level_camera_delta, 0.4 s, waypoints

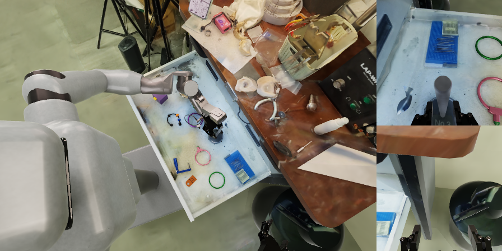R 300 724 -188, 66 59 47, 58 1 -82, 70. L 131 851 180, 49 63 -59, -77 0 -64, 30. Camera 924, 0 97 25, 100 0 0

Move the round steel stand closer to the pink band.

L500501500501500501470
